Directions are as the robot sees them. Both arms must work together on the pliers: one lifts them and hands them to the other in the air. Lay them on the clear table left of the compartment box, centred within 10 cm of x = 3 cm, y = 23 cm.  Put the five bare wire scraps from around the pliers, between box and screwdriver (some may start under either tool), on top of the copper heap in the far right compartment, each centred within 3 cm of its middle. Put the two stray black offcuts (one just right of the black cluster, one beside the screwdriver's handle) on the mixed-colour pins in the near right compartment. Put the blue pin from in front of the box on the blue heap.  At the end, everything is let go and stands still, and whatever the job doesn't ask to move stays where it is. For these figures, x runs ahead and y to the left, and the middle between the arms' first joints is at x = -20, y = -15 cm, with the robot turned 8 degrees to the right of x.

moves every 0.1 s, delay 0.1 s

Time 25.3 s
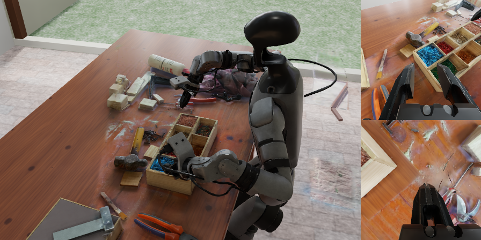C536 R494705548463589473452506587000e557659556 L487686443452553570582498558039e554668405

R498496500
R498496500
R498497500
R499498500
hold
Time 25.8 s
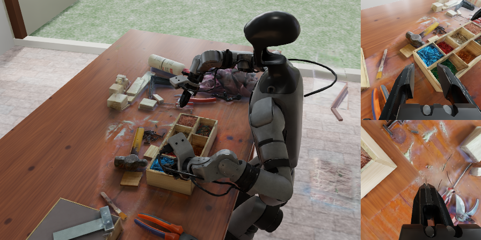C536 R494704548462589473452506587000e557659556 L487687443452553570582498558039e554668405

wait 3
R500494495500497500500
R500488490500494500500
R502477475501488499500
R504472462501482498500
R507475449500478498500
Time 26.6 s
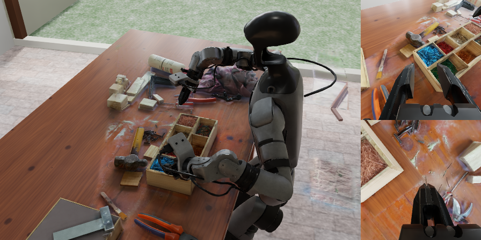C536 R492697543463588470444504583000e555656556 L487687443452553570582498558039e554668405

R508483443500477498500
R508498444500479497500
R507509448500480498500
R506515465501486498500
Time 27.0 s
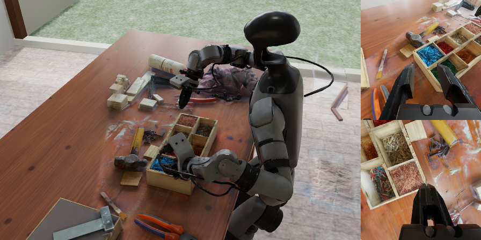C536 R493691523473588461424505565000e549653553 L487687443452553570582498558039e554668405

R503513477501490499500
R500508491501496500500
R499504497
R499502500
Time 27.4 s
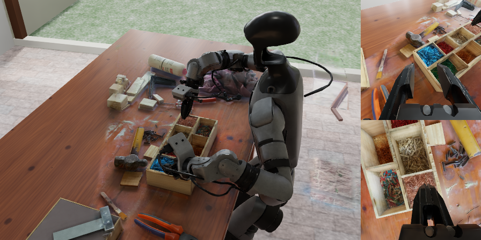C536 R494695515478588458417506556000e546655551 L487687443452553570582498558039e554668405

hold
hold
hold
hold
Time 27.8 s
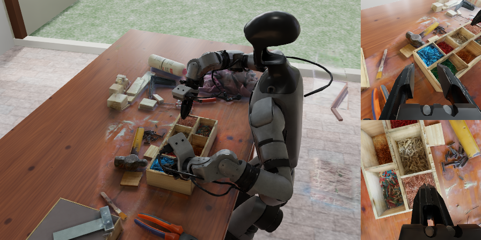C536 R494695514478588458417506556000e546655551 L487687443452553570582498558039e554668405

hold
hold
hold
R500500500500500499514
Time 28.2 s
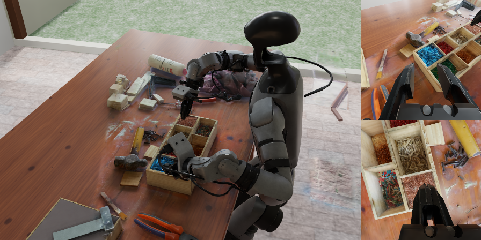C536 R494695515478588459417506556000e546655550 L487687443452553570582498558039e554668405

R500499501500500499512
R499495506501502499509
R498489511502504500500
R495488529504514498500
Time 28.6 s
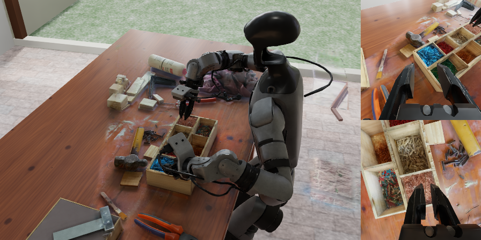C536 R494695516478589460418506557012e546655551 L487687443452553570582498558039e554668405

R494488543505522496500
R492498553506528495500
R492508557507531495500
R492520556508532495500
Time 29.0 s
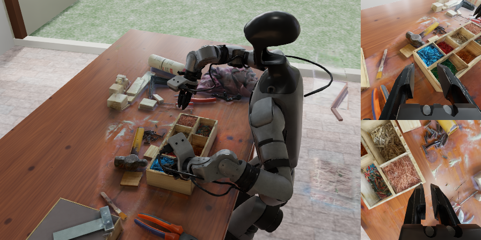C536 R493693531474593472435505576012e547652552 L487687443452553570582498558039e554668405

R493527557509533495500
R494529549508530495500
R495528544507527496500
R496522531506520497500
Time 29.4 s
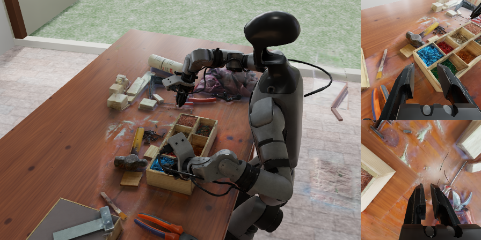C536 R492703549474596490467501594012e546655550 L487687443452553570582498558039e554668405

R498516521504513498500
R498507511503507500500e498499498
R499502506502503500500
hold
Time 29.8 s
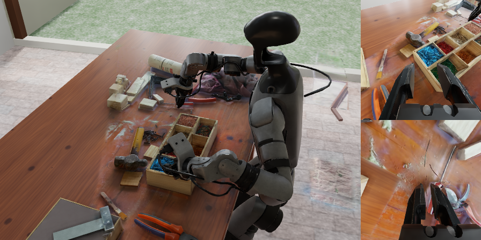C536 R492708557476597499482496598012e544658547 L487687443452553570582498558039e554668405

R498498499
R498497500
R498497500
R499498499
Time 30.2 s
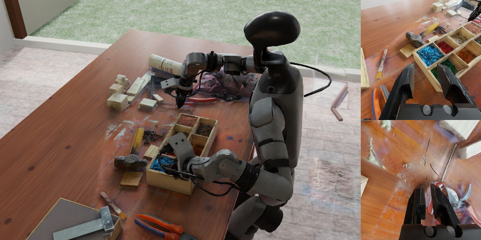C536 R492709557476597499482496598012e544657547 L487687443452553570582498558039e554668405

hold
hold
hold
hold
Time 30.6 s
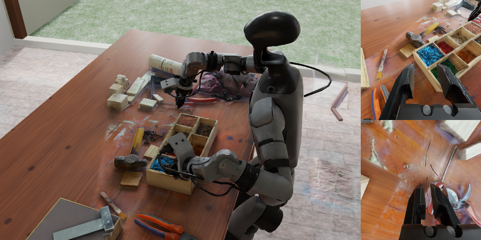C536 R492708556476597499482496598012e544657548 L487687443452553570582498558039e554668405

hold
R500505500
R501509500500500501500
R501514500
R502516498
R499511497
R500509500
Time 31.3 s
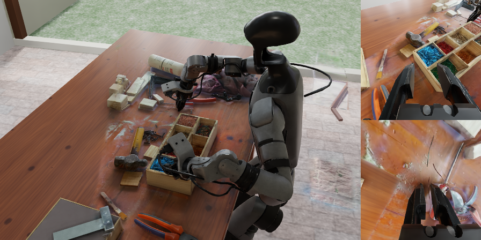C536 R492712556475597499481496598012e545659547 L487687443452553570582498558039e554668405

R501507500
R503507500
R504507500499500498488
R504507499499500498488
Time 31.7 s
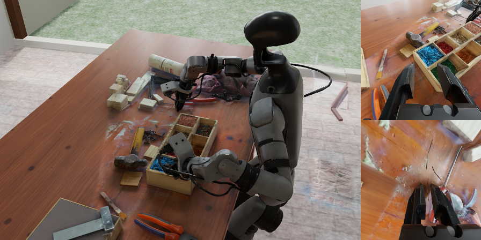C536 R491712556473596499481496598008e545659547 L487687443452553570582498558039e554668405

R505507500
R505507500
R505507500
R505507500
R504501498
R504496495
R504489492
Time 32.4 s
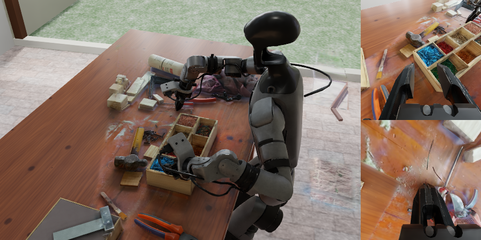C536 R491712556474597499481496598001e544659547 L487687443452553570582498558039e554668405

R501483489
R497478489
R498478490
R499485493e498489502
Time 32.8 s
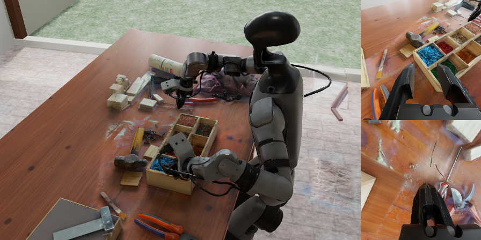C536 R492707553476597499481496598001e544658547 L487687443452553570582498558039e554668405

R499492496e499492503
R499497498
R499500497
R499498499
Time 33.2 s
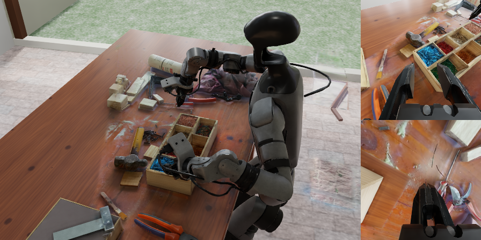C536 R492705552476597499481496598001e543656548 L487687443452553570582498558039e554668405

R498498500
R498498500
R499498500
hold
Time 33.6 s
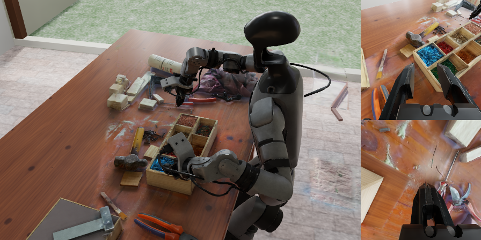C536 R492704552475597499481496598001e543655548 L487687443452553570582498558039e554668405

hold
hold
R502494493499496500500
R503487487499491499500
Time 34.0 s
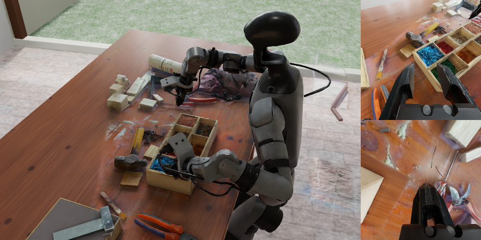C536 R492704552475597499481496598001e543655548 L487687443452553570582498558039e554668405

R508474469498479499500
R513465454498470498500
R521470437497463496500
R525480427496460494500
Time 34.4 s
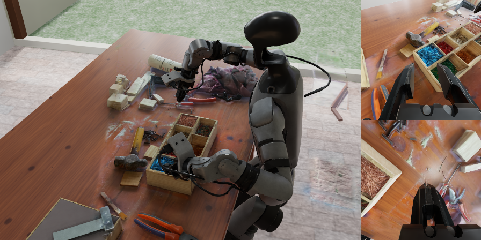C536 R492693541475596491457497590001e543647550 L487687443452553570582498558039e554668405

R525500432496463494500
R521514441497467495500
R514520458497477497500
R508517474498485498500
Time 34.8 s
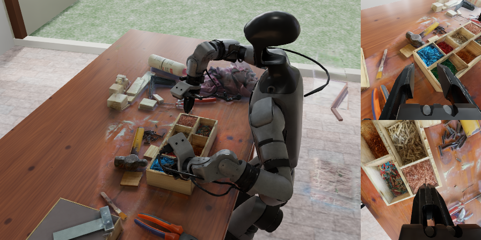C536 R498691519485597480426503567001e540643547 L487687443452553570582498558039e554668405

R502510490499493500500e498495498
R501506496500497500500e499494500
R501503498
R500502498
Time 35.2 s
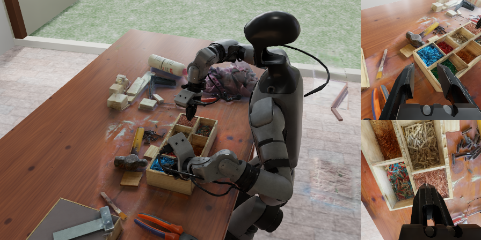C536 R500695512489597477417504556001e539642546 L487687443452553570582498558039e554668405

hold
hold
hold
hold
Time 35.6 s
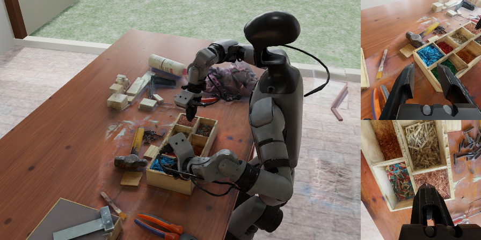C536 R500696512490597477417505556001e539642546 L487687443452553570582498558039e554668405

R500500500500500500515
R500499500500500500515
R496495506499503501511
R492490512499506501500
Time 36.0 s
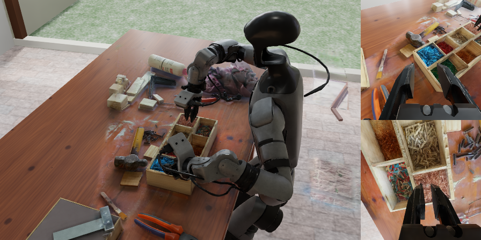C536 R500696512490597477417505556014e539642546 L487687443452553570582498558039e554668405

R481489529498518504500e509488509
R473490543497528506500e512492511
R468502554495536507500
R466511555494537507500
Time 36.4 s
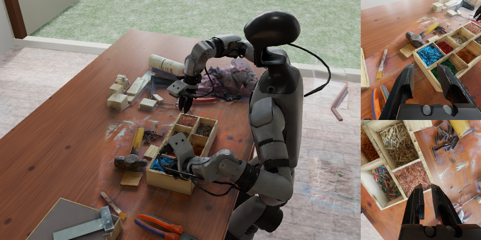C536 R494692521482596478429502570015e541639549 L487687443452553570582498558039e554668405

R465520556495539508500
R465524557496539509500
R469528549496536509500
R473528544496533509500
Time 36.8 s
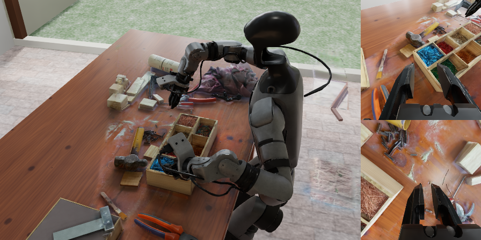C536 R484700544464592486471504596015e543646550 L487687443452553570582498558039e554668405

R481522532498524506500
R488516523499517504500
R495508513501508502500
R499505508501503501500
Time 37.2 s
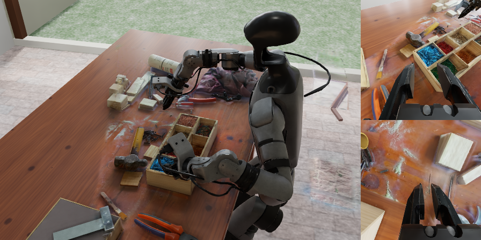C536 R478707553455589493498507600015e541652547 L487687443452553570582498558039e554668405

R501502504
R502502503
R502502502
R502501502
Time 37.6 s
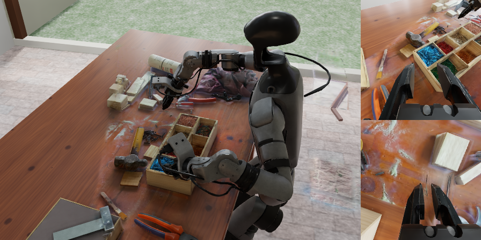C536 R478708554454589494500506600015e541652547 L487687443452553570582498558039e554668405

R501500502
hold
hold
hold
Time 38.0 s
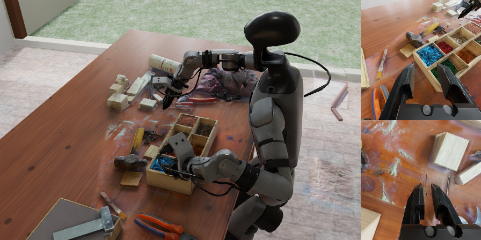C536 R478708554454589495500506600015e541653547 L487687443452553570582498558039e554668405

hold
R502505500
R503510499
R502513499
R500513499
R498510498
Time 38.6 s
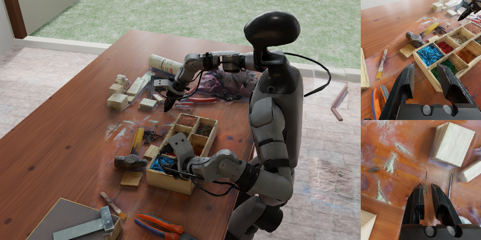C536 R479711555455589495500506600015e542654547 L487687443452553570582498558039e554668405

R499507499
R502507499
R504507498
R504507498500501498486
